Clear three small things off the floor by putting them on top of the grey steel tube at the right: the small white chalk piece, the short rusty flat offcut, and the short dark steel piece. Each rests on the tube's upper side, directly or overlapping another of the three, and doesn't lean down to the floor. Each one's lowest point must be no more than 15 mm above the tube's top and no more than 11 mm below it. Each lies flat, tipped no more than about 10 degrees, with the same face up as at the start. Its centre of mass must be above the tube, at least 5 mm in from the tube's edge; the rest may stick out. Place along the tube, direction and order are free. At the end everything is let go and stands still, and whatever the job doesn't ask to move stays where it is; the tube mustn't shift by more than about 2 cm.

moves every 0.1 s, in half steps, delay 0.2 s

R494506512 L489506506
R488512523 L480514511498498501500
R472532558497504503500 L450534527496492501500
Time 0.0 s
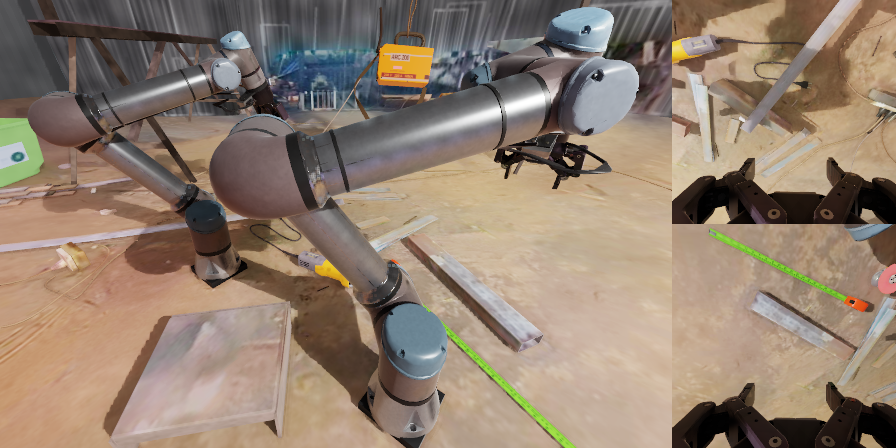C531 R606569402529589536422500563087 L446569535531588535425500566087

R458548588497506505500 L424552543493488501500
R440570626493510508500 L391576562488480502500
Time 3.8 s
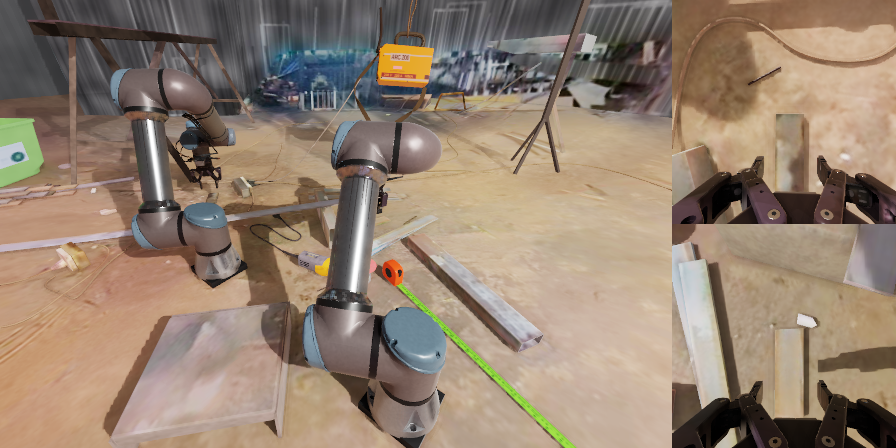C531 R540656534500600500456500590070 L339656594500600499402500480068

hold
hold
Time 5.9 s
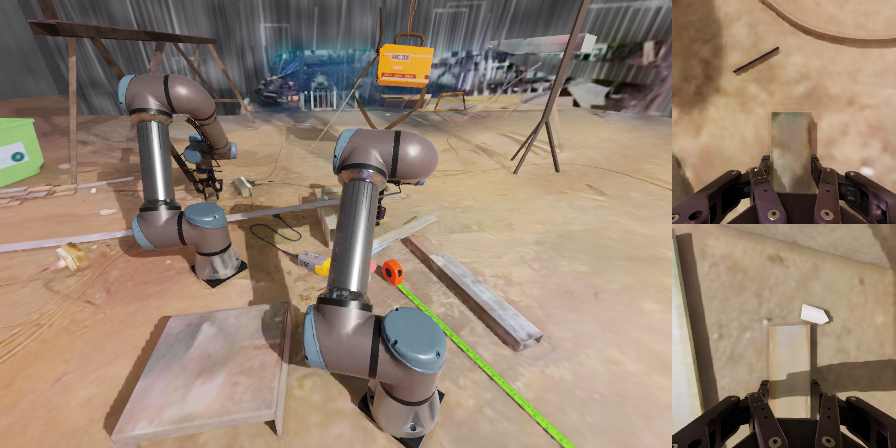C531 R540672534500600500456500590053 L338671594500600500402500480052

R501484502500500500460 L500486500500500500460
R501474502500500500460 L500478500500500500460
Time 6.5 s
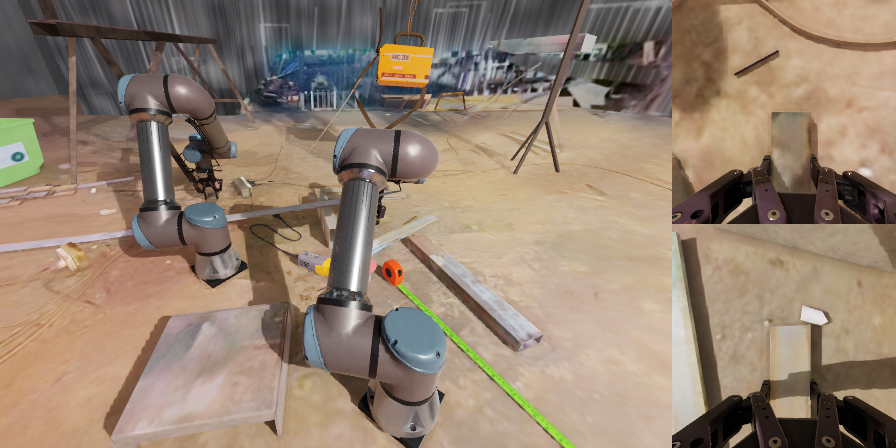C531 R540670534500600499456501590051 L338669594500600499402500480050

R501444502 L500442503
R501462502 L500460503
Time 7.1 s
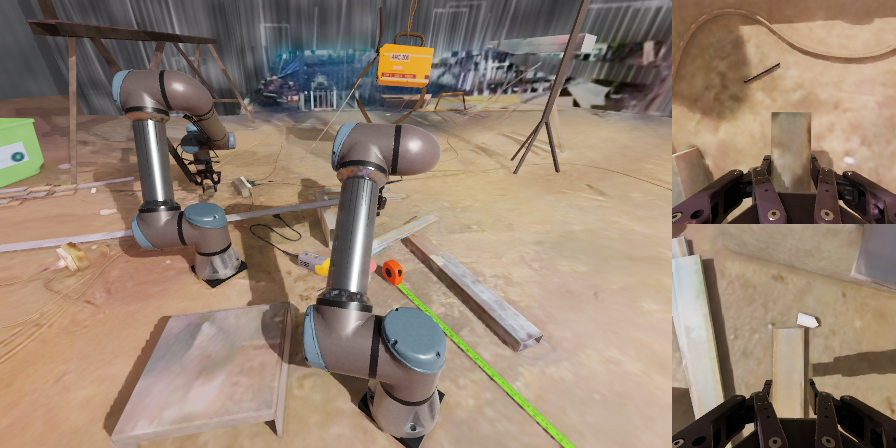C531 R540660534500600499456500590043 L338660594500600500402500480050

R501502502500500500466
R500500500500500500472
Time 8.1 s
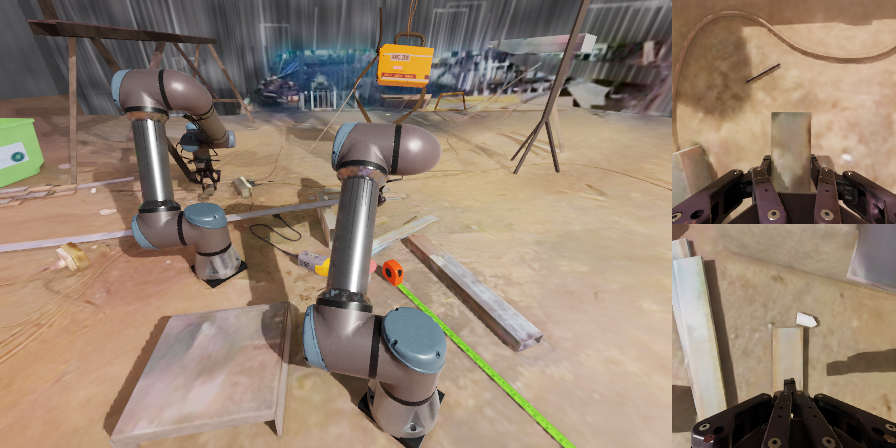C531 R540659534500600500456500590008 L338658594500600500402500480050

R499564496500500500539
R499566496500500500529
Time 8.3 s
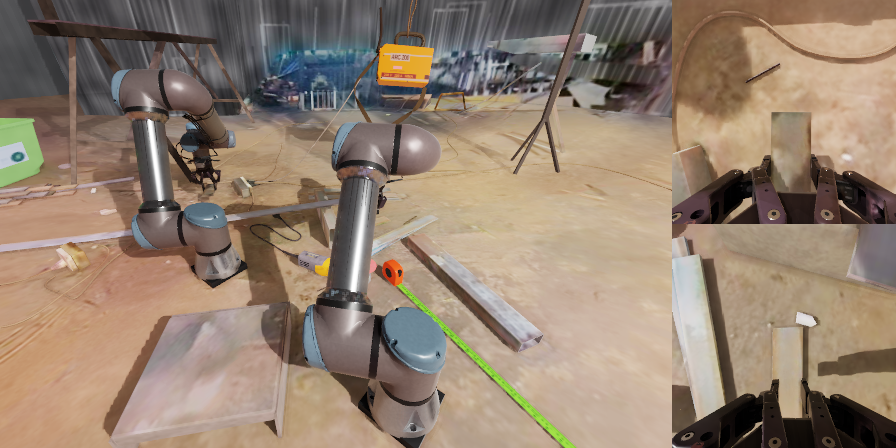C531 R540659534500600500456500590035 L338658594500600500402500480050

R497564497500500500528
R497554497497500500515
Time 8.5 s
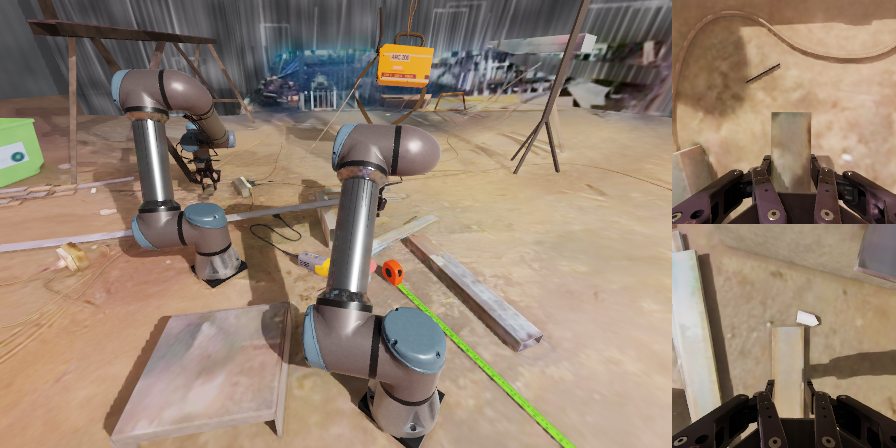C531 R540663534500600500456500590054 L338658594500600500402500480050

R499544498
R499536498
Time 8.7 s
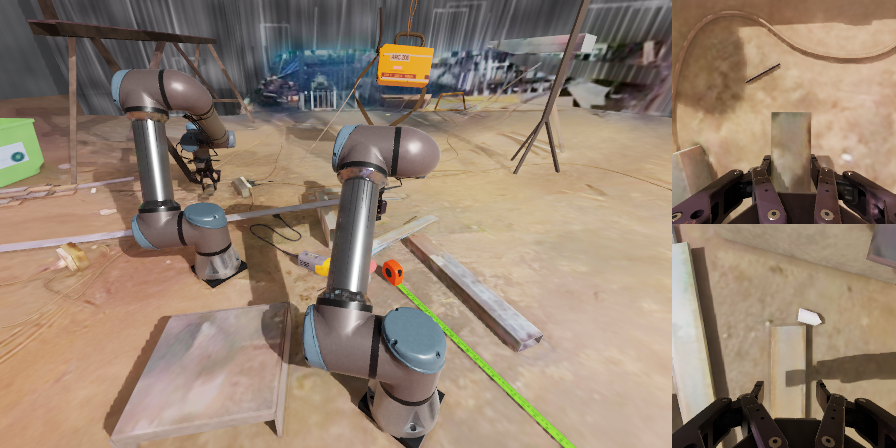C531 R540666534500600501456499590068 L338658594500600500402500480050

R499530498
R499524498
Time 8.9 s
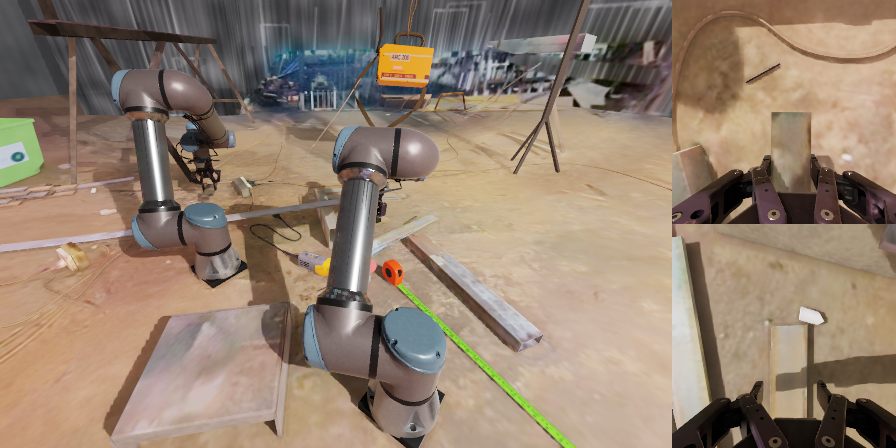C531 R540668534500600500456500590069 L338658594500600500402500480050

R499522498
R499518498
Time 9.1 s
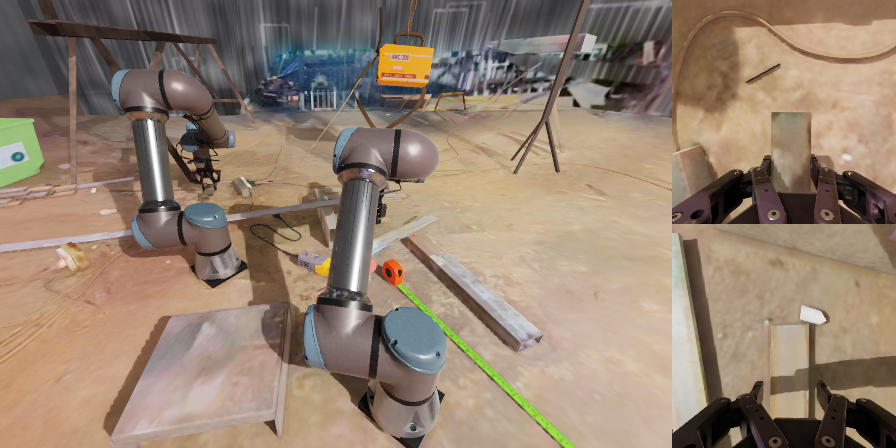C531 R540670534500600500456500590069 L338658594500600500402500480050

R497514497
R497512497
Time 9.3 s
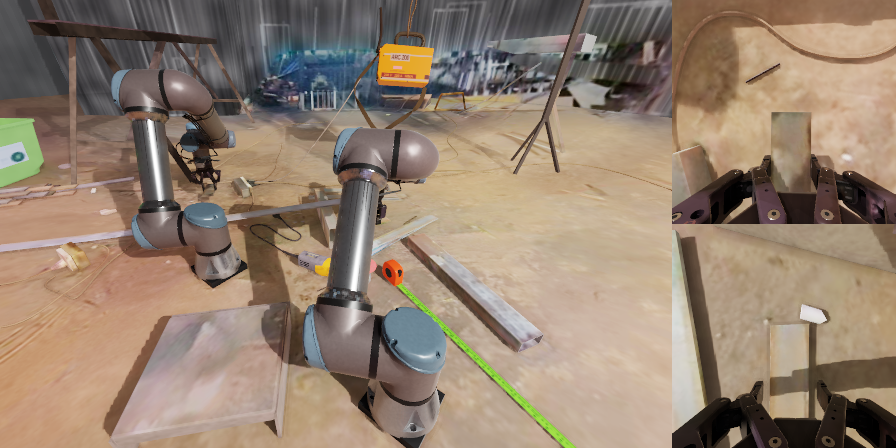C531 R540670534500600500456500590069 L338658594500600500402500480050

R497510497
R497508497500500500460
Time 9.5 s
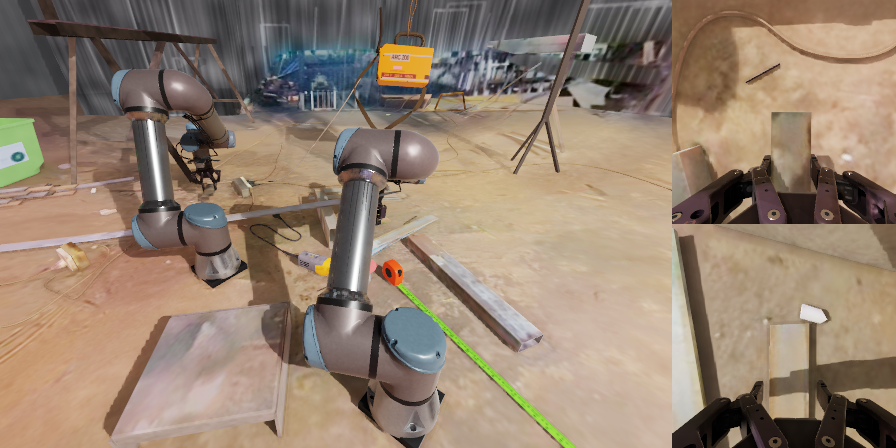C531 R540671534500600500456500590069 L338658594500600500402500480050

R499506498500500500460
R499502498500500500460
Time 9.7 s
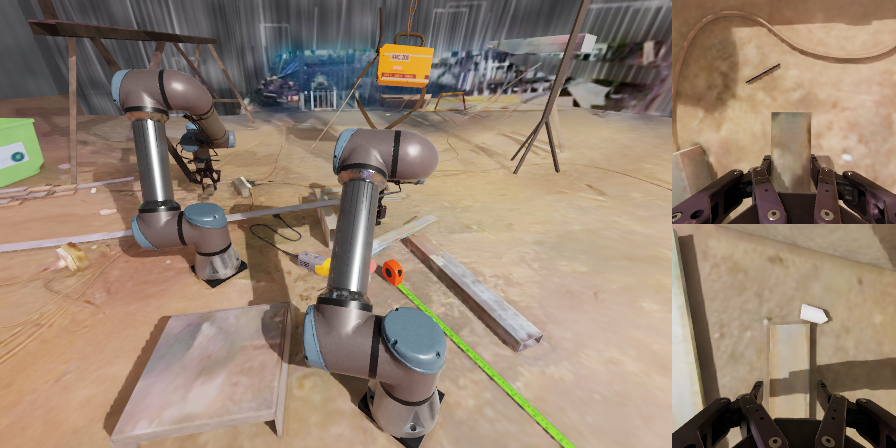C531 R540671534500600499456500590069 L338658594500600500402500480050

hold
R500496500500500500460
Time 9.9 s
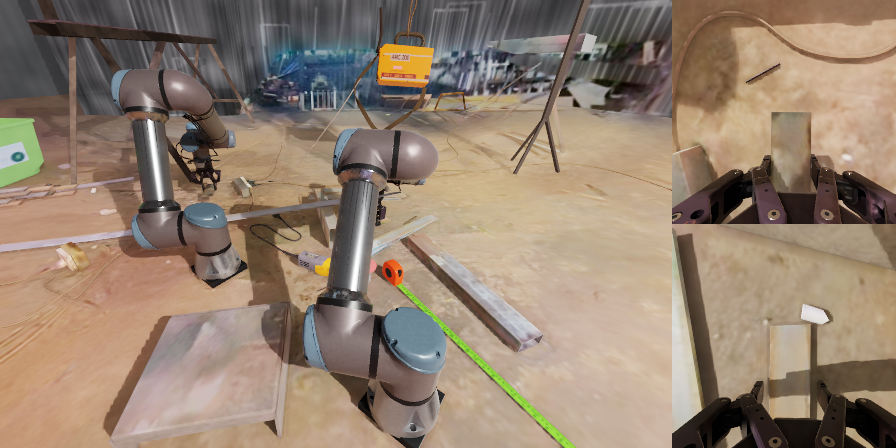C531 R540672534500600499456500590061 L338658594500600500402500480050

R500494500500500500460
R500486500500500500460
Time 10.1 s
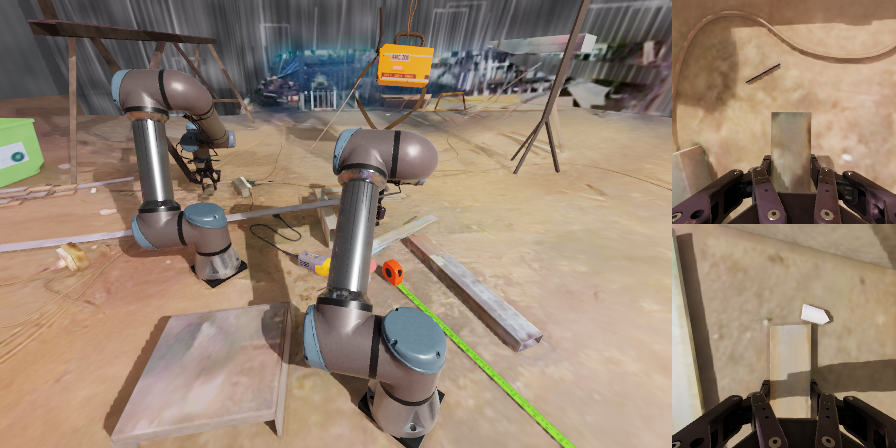C531 R540672534500600499456500590051 L338658594500600500402500480050

R500476500500500500460
R500450500
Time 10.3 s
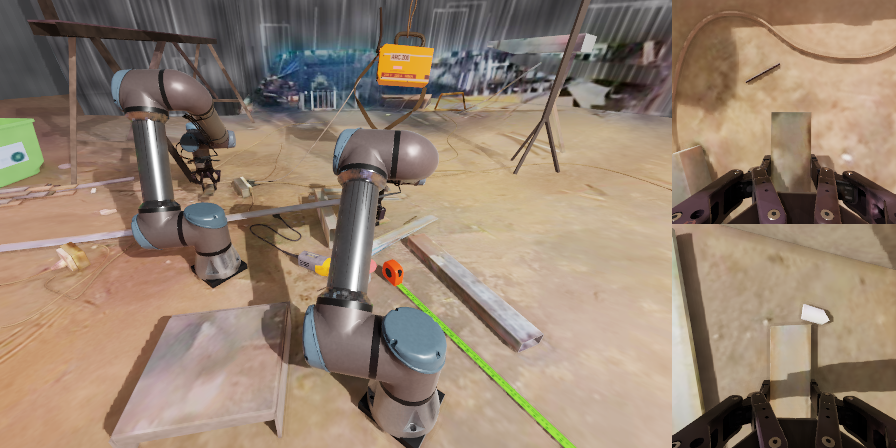C531 R540672534500600499456500590051 L338658594500600500402500480050

R501424502
R501416504
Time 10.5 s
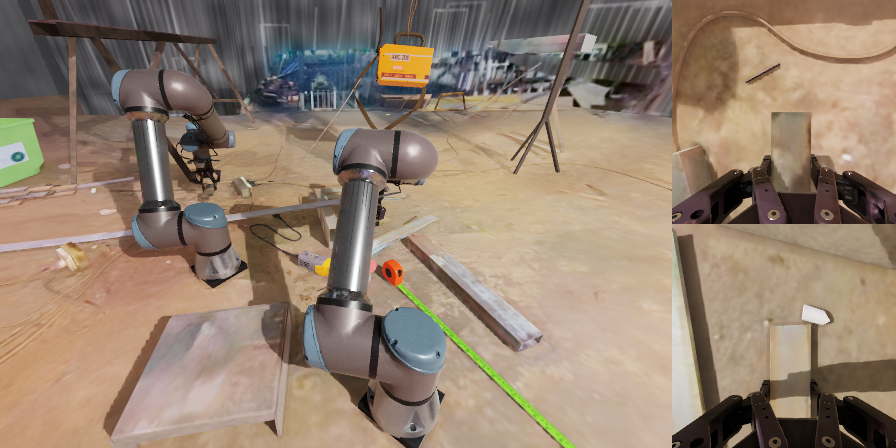C531 R540672533500600499456501590051 L338658594500600500402500480050

R501418504
R501438504
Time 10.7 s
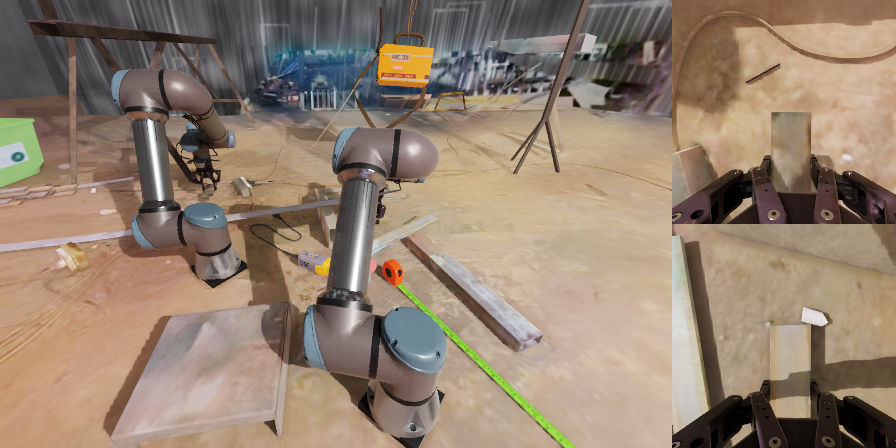C531 R540667533500600499456501590051 L338658594500600500402500480050

R503456503
R503470503
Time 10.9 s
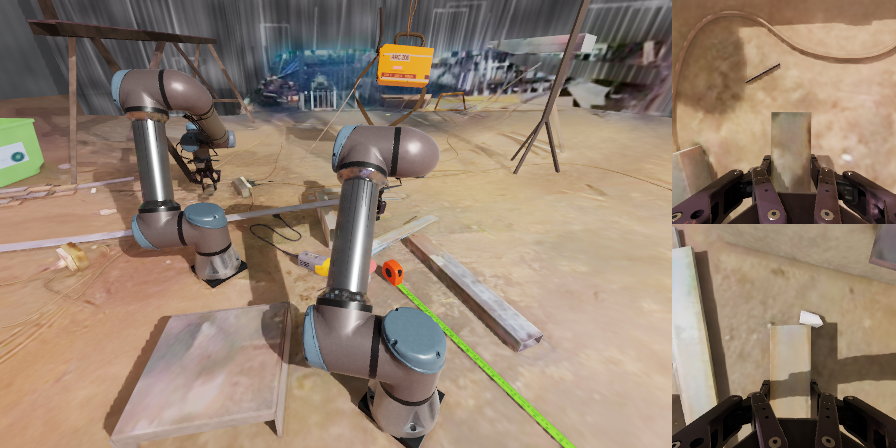C531 R540664533500600499456501590051 L338658594500600500402500480050

R503480503
R503484503
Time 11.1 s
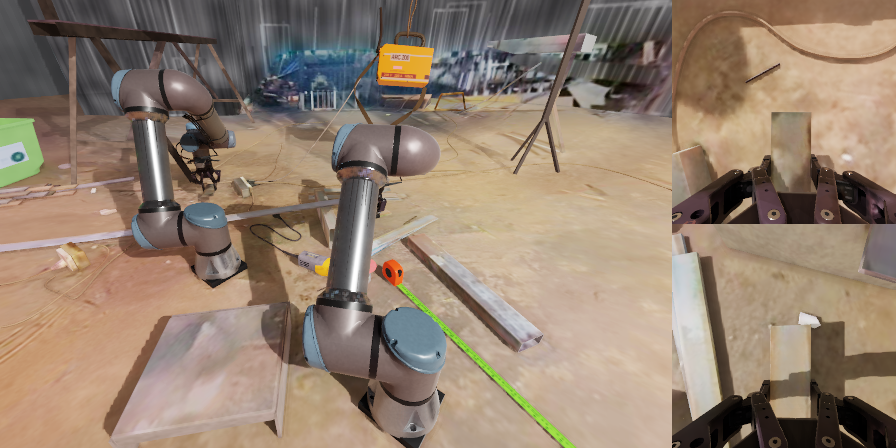C531 R540662533500600499456501590051 L338658594500600500402500480050

R503486503
R503488503
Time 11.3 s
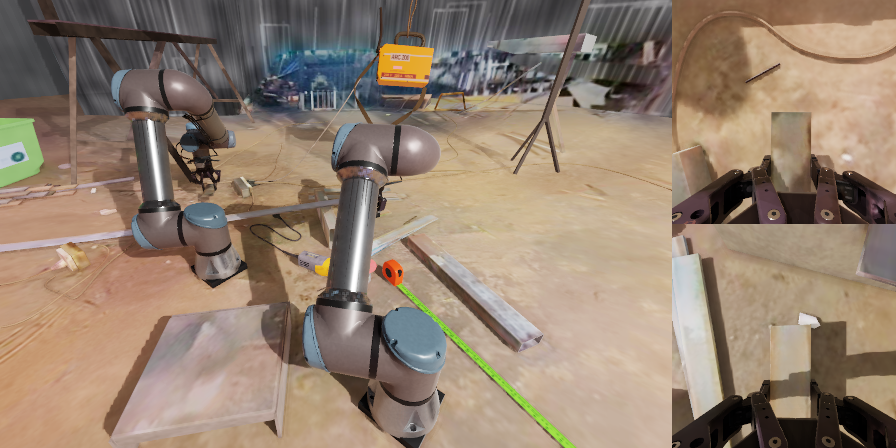C531 R540661533500600499456501590051 L338658594500600500402500480050

R503492503
R501496502
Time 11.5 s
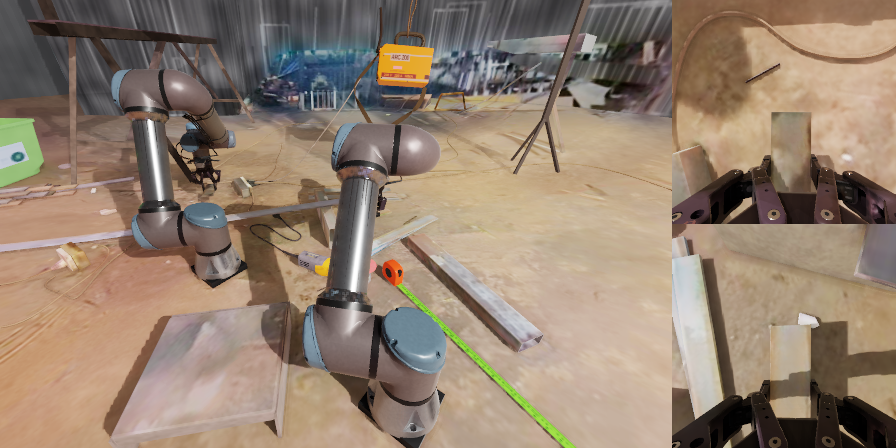C531 R540660534500600499456501590051 L338658594500600500402500480050

hold
hold
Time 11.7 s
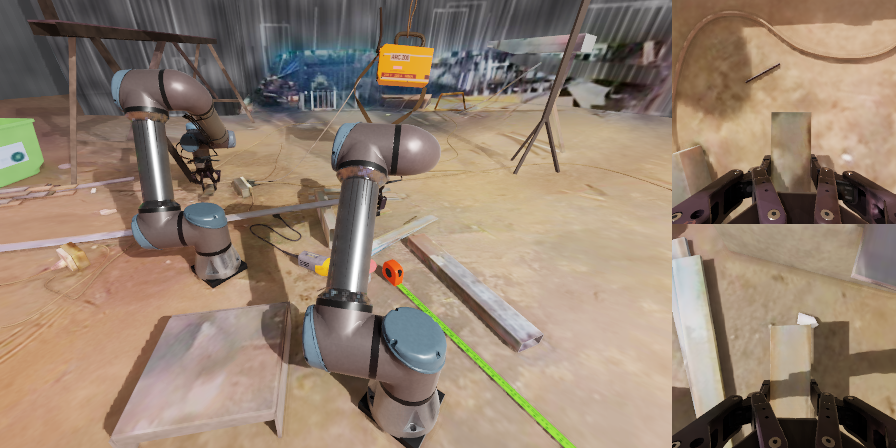C531 R540660534500600499456501590051 L338658594500600500402500480050

hold
hold
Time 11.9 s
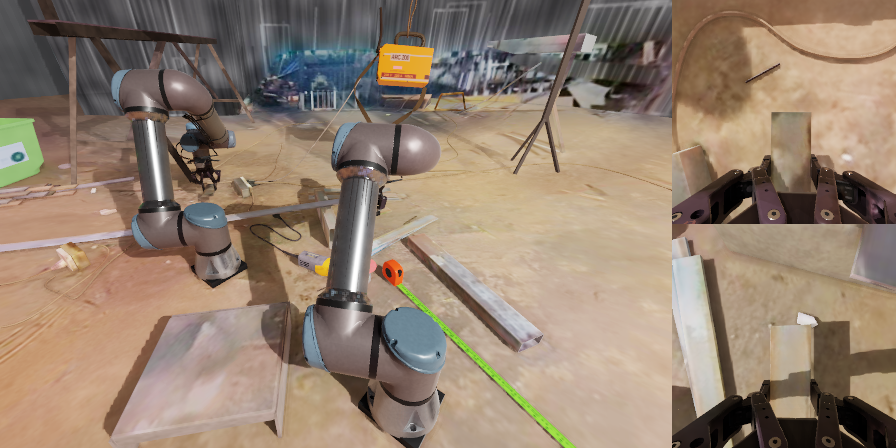C531 R540659534500600500456500590051 L338658594500600500402500480050

R504494492 L507488497
R509486482 L512478493
R525464451 L533446481
R539448425 L553418470
R561442384 L592400449
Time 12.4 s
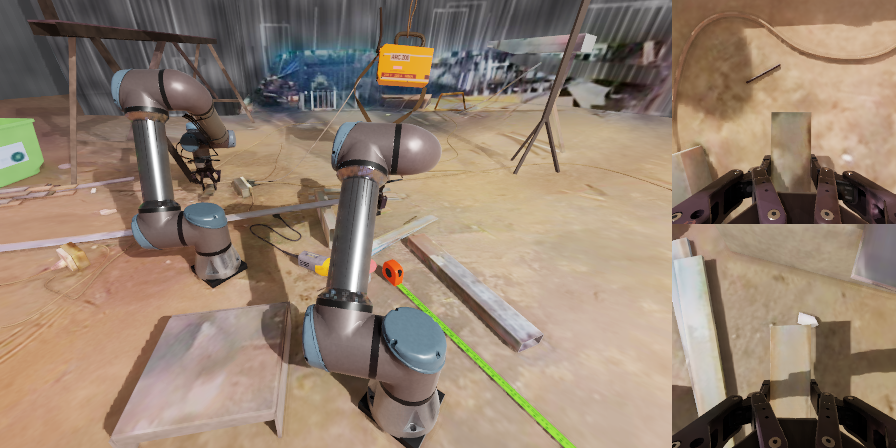C531 R540659533500600499456500590051 L339657594500600500402500480050

R577442350 L624392431
R591454323 L656406413
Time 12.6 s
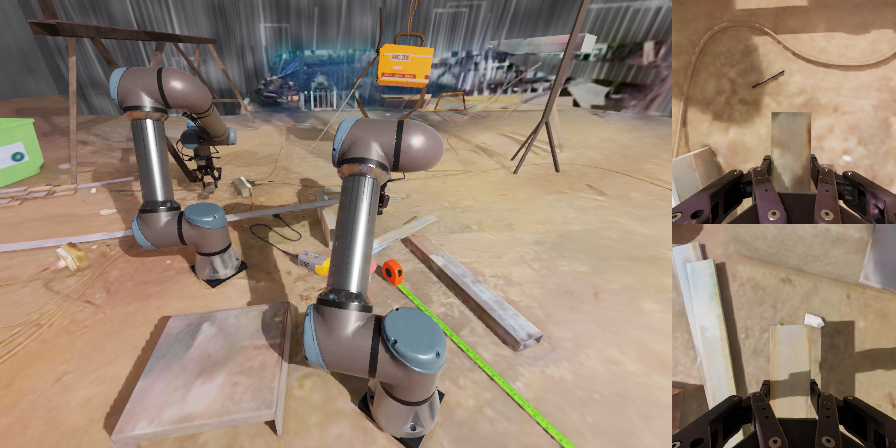C531 R542656529500600499456500590051 L341653592500600500402500480050

R599466307 L677424401
R604480298 L691448392
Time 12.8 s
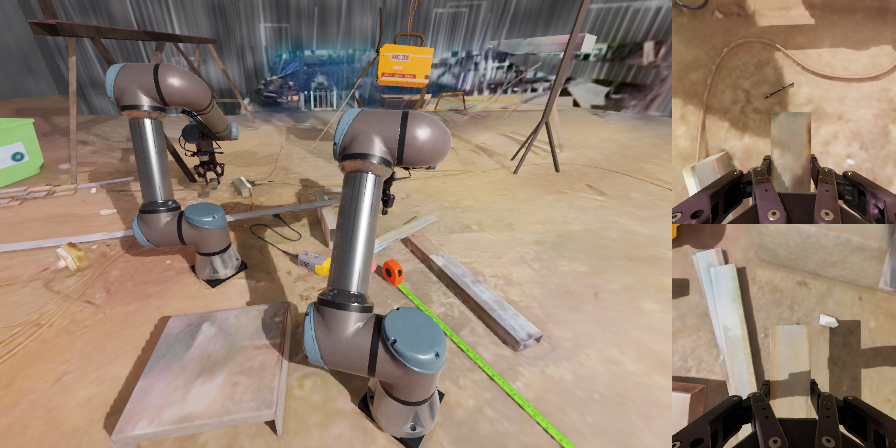C531 R547652521500600499456500590051 L348646589500600500402500480050

R606490294 L697468387
R606496291 L700484385
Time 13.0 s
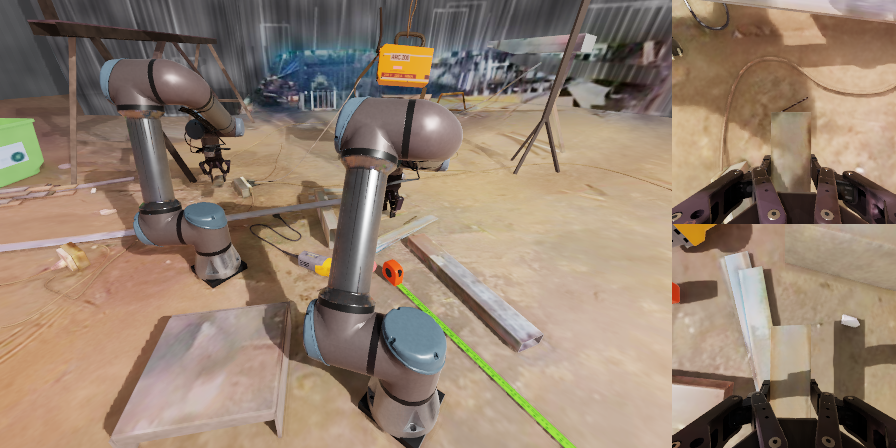C531 R553649510500600500456500590051 L359641583500600500402500480050

R608500290 L702492384
R608502290 L702496384
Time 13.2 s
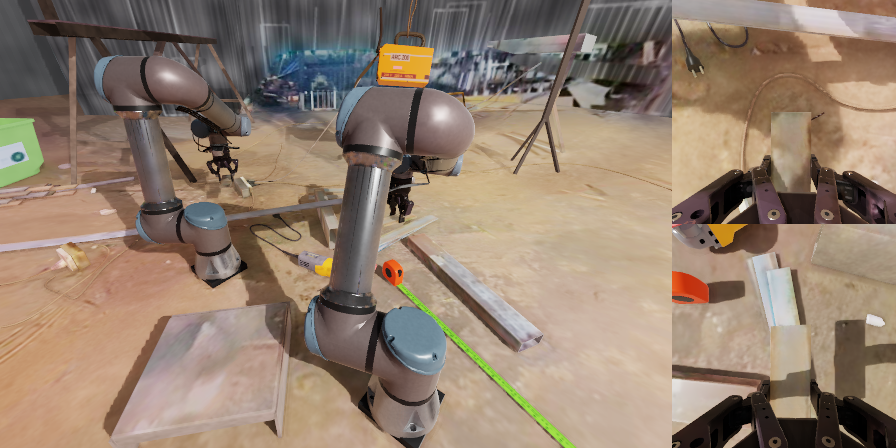C531 R560648498500600500456500590051 L371639577500600500402500480050

R608502290 L703498382
R606504291 L703500382
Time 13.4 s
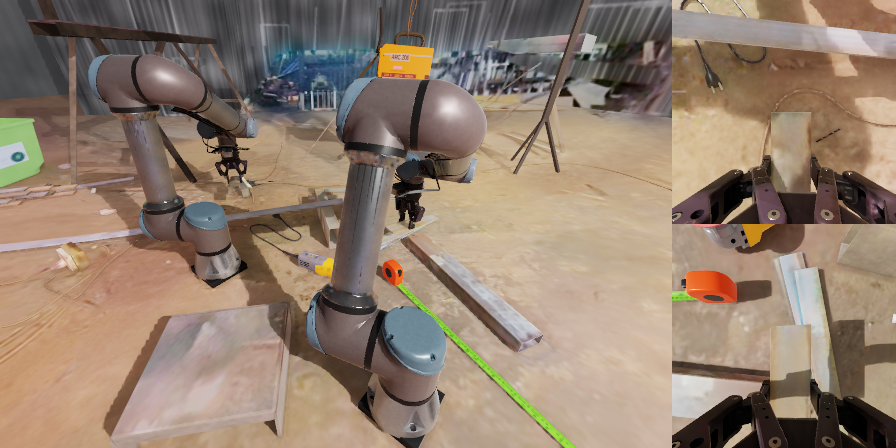C531 R566648485500600500456500590051 L383638570500600500402500480050

R606504291 L703500382
R606504291 L703500382
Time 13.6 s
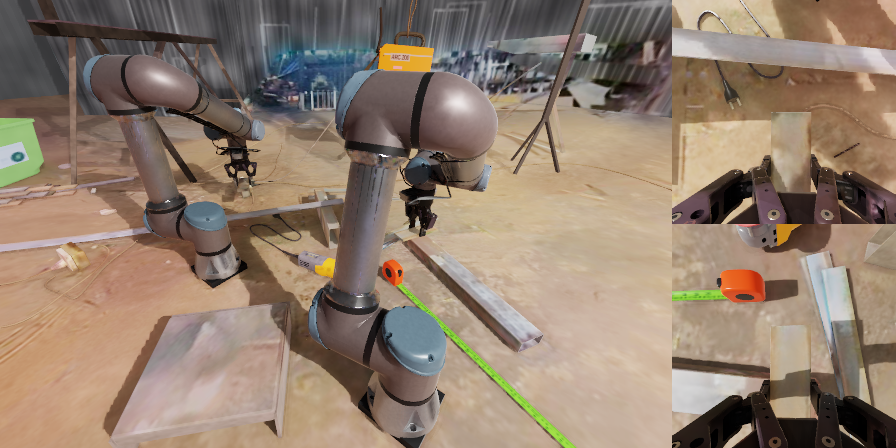C531 R573648473500600500456500590051 L396638563500600500402500480050

R606504291 L703500382
R606502291 L702500384
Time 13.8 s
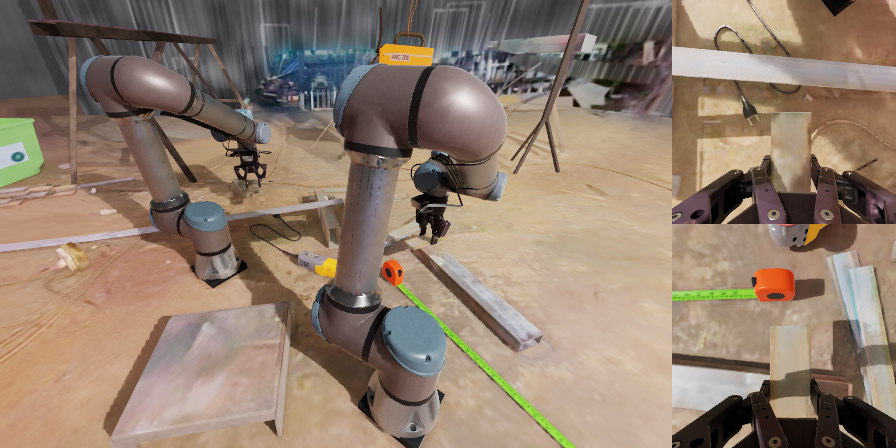C531 R580648460500600500456500590051 L408638557500600500402500480050

R605502289 L703500382
R605502289 L703500382
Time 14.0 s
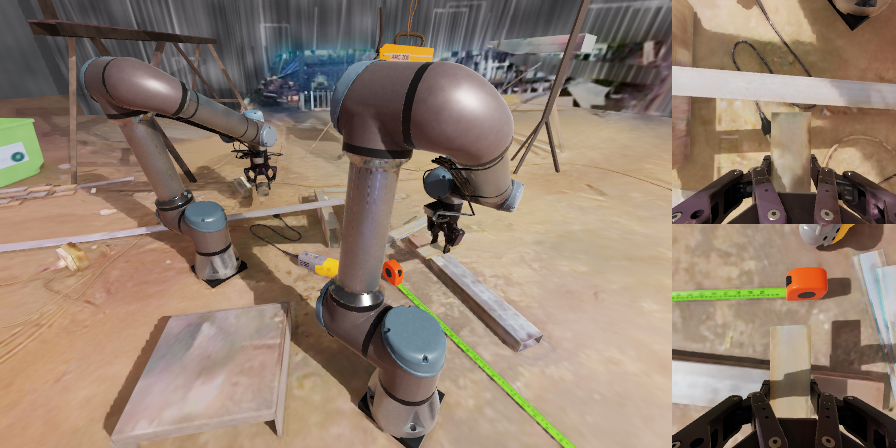C531 R587648448500600500456500590051 L420638550500600500402500480050

R603504291 L703500382
R605510292 L703500382
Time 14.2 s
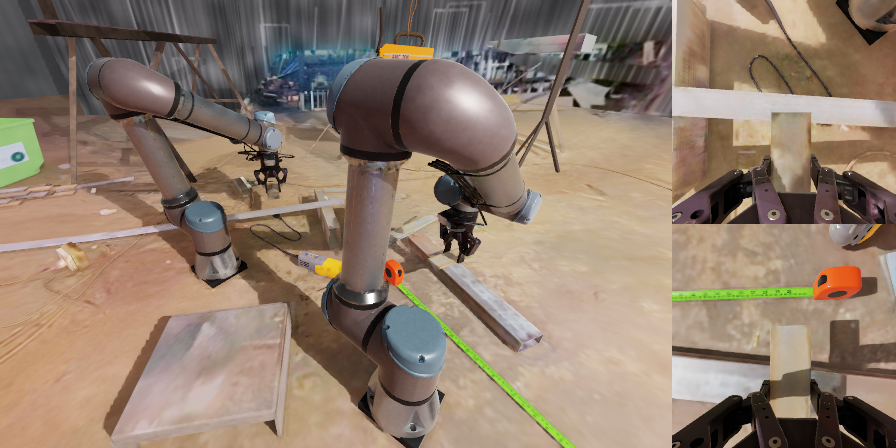C531 R593648435500600500456500590051 L433638543500600500402500480050

R603516293 L703500382
R594534311 L704500384
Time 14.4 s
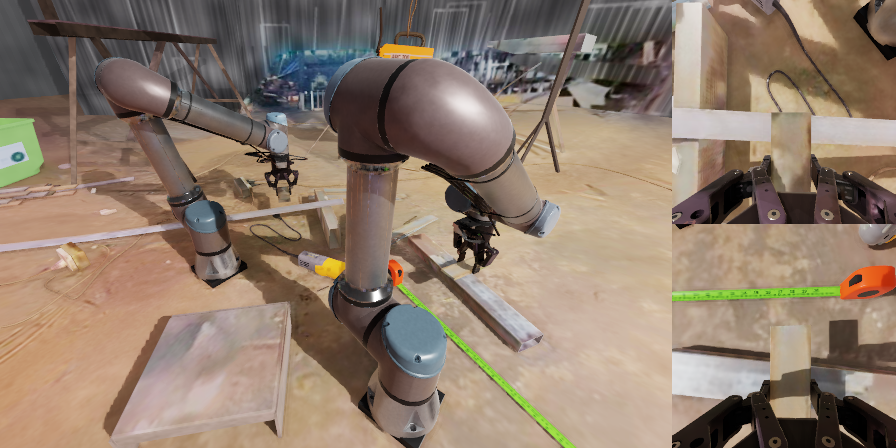C531 R600648422500600500456500590051 L445638536500600500402500480050

R584550330 L706500383
R560564374 L706500383
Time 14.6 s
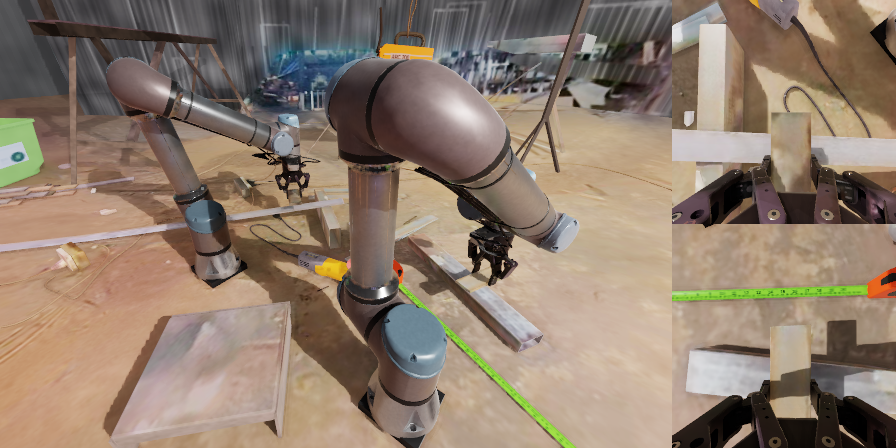C531 R606649410500600500456500590051 L457638529500600500402500480050

R539572415 L706500383
R521564450 L706498383
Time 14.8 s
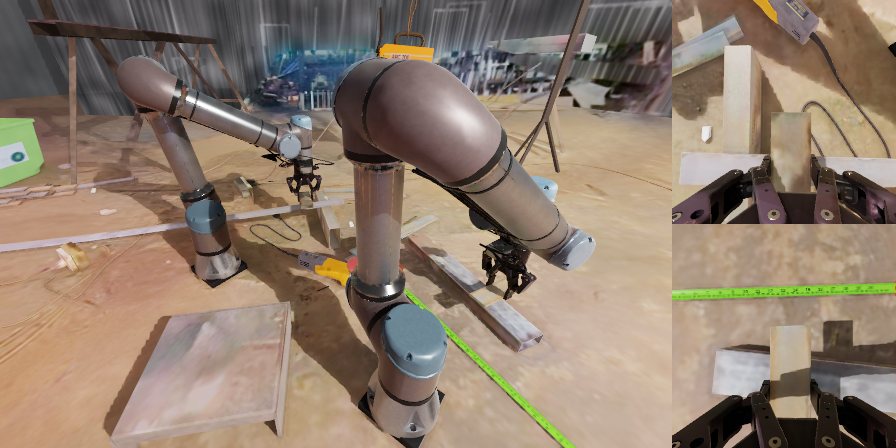C531 R613652397500600500456500590051 L473638521500600500402500480050

R510554474 L706498383
R504538486 L706500383
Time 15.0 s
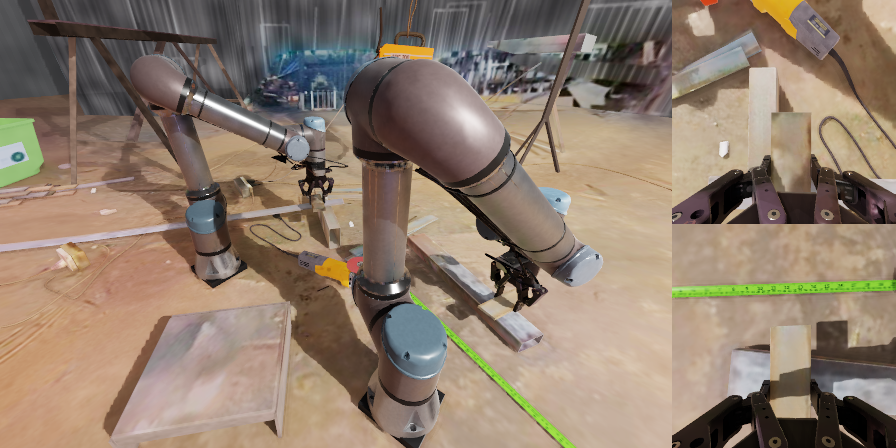C531 R615655394500600500456500590051 L482638516500600500402500480050

R501524494 L706500383
R500514497500500500520 L706500383
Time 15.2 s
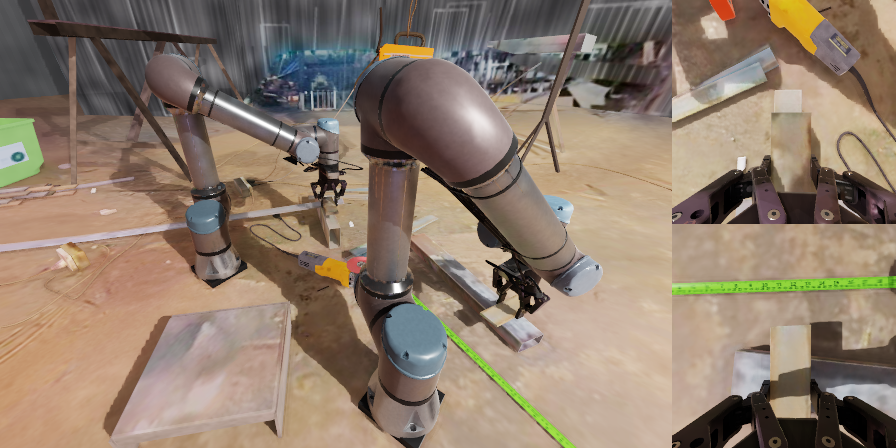C531 R616658392500600500456500590051 L494638509500600500402500480050

R499508498500500500520 L706500383
R497506500501500502520 L706500383
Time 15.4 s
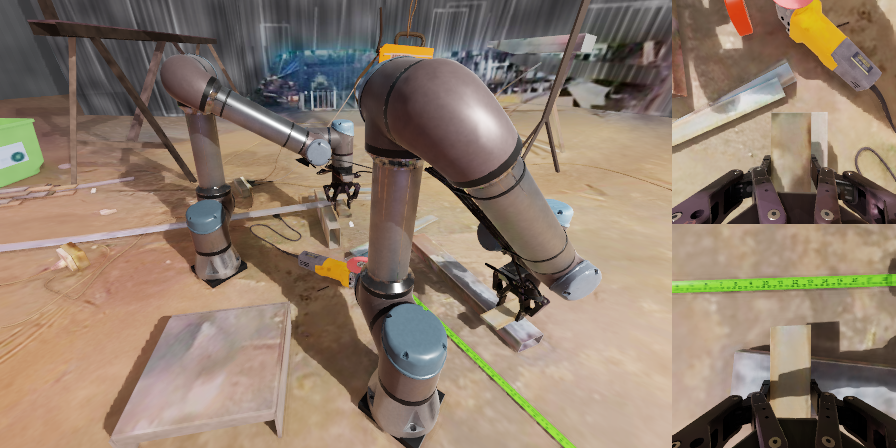C531 R616660391500600500456500590051 L507638502500600500402500480050

R497504500501500502520 L706502383
R497494500501500502515 L706502383
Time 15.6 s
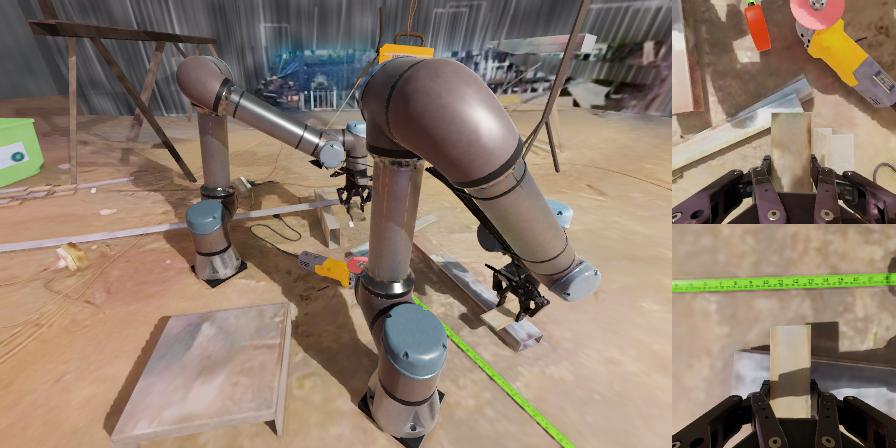C531 R616660391500600500456500590054 L519638495500600500402500480050

R497480500 L706502383
R500446497 L704502384
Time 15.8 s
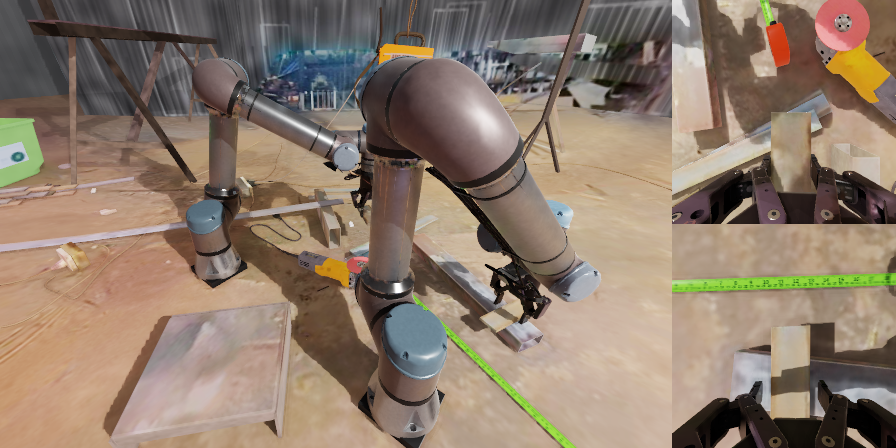C531 R616660391500600500456500590071 L532638489500600500402500480050

R503410495 L704502384
R518370478500500500509 L704504384
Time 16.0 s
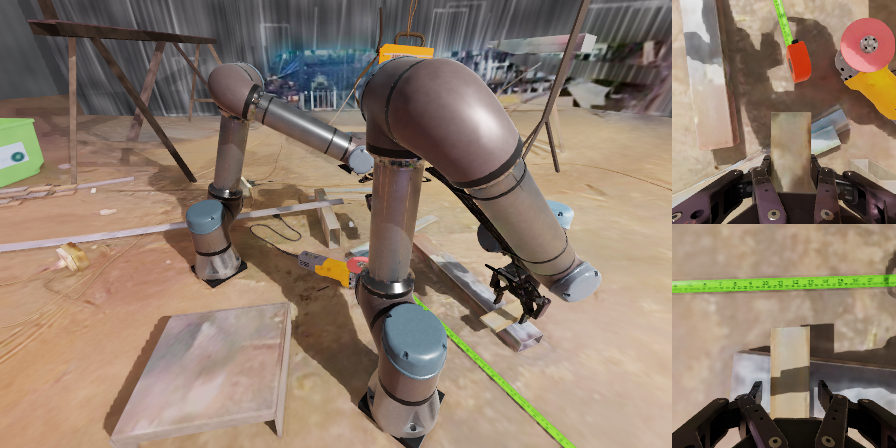C531 R616660391500600500456500590071 L544638482500600500402500480050

R528338462500500500509 L703508382
R540336445500500500514 L695530389
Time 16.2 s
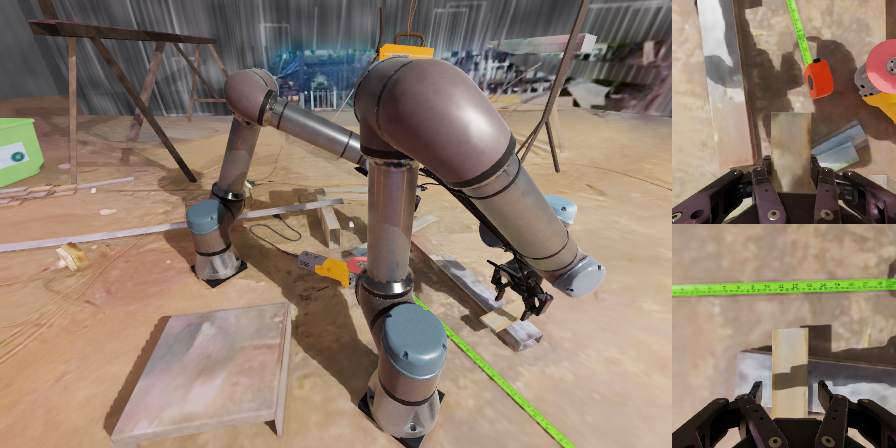C531 R616654391500600500456500590071 L560638473500600500402500480050

R546342432499500498514 L688550392
R542372438499500498508 L652582411
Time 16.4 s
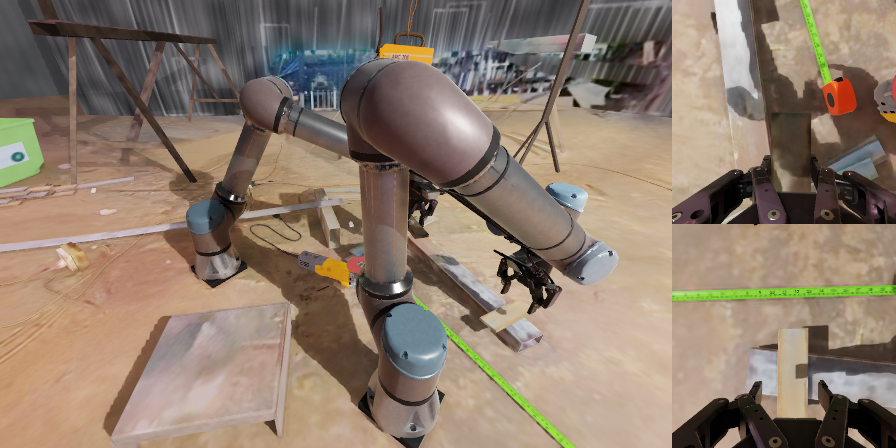C531 R618647389499600500456499590075 L569639468500600500402500480050

R534402447499500498507 L620608429
R524436463 L578610453
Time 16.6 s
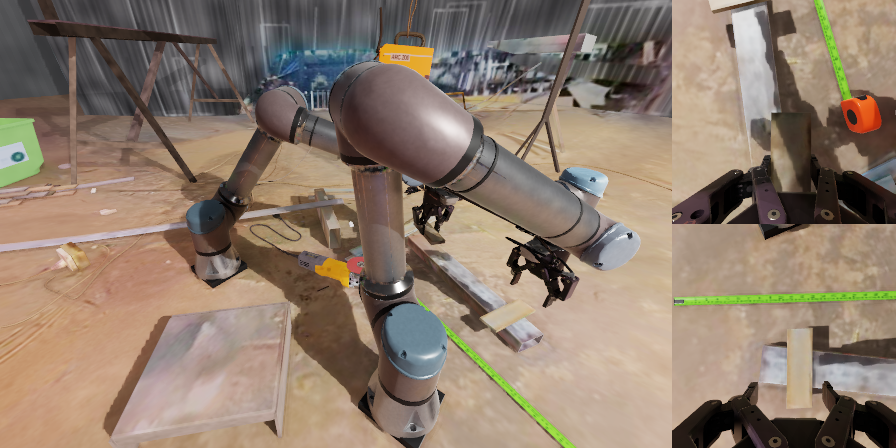C531 R620637385499600500456499590082 L581641462500600500402500480050

R515460477 L547606472
R508478488 L524582486
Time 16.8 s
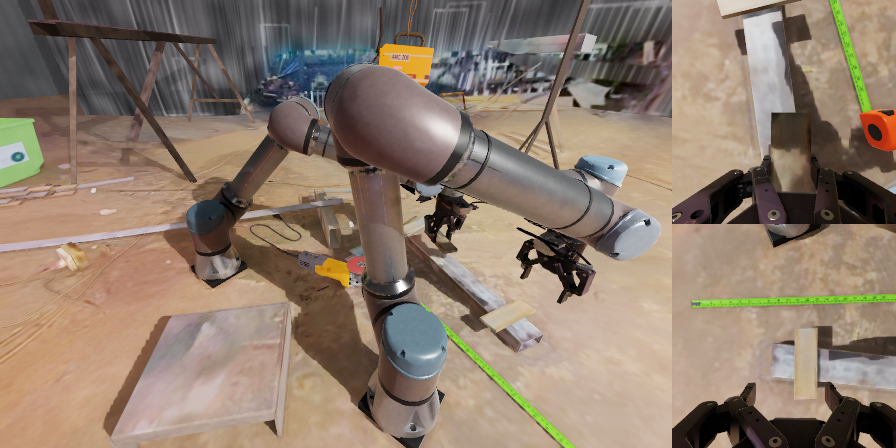C531 R623631382500600500456500590086 L589647457500600500402500480050

R503488495 L512562493
R502492496 L505538496
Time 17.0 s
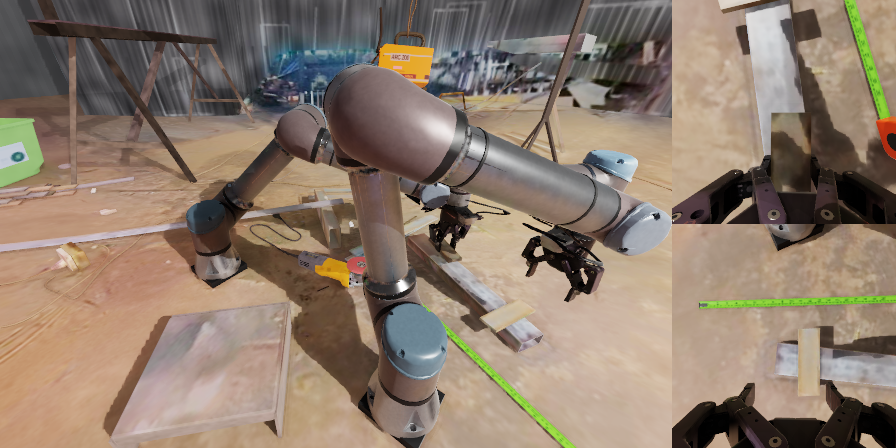C531 R624628380500600500456500590087 L592654455500600500402500480050

R500494497 L500524497
R502496499 L500514497
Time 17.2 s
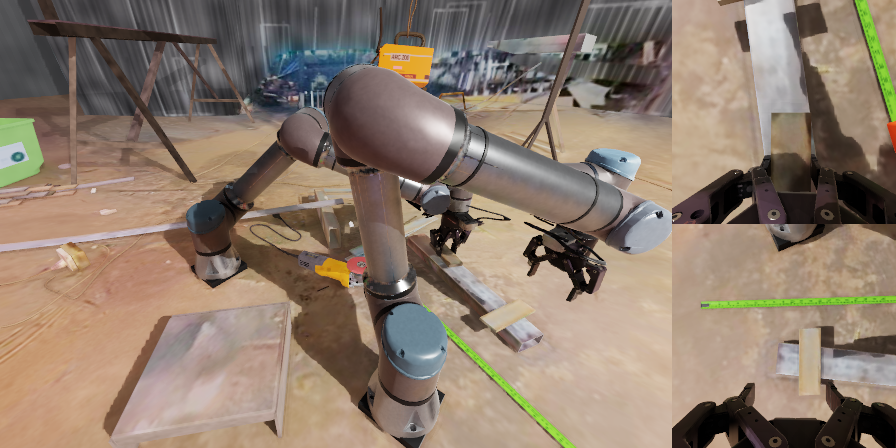C531 R624628380500600500456500590087 L593658455500600500402500480050

R500496500 L499508498
L499504498
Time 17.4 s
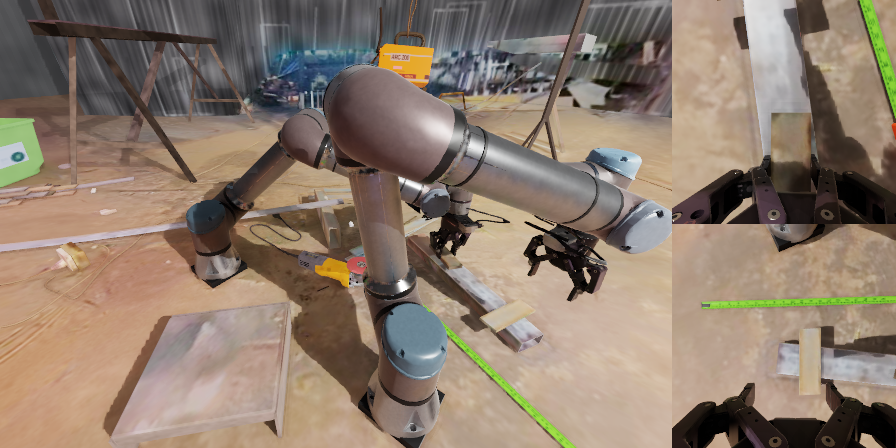C531 R624627380500600500456500590087 L593659455500600500402500480050

hold
hold
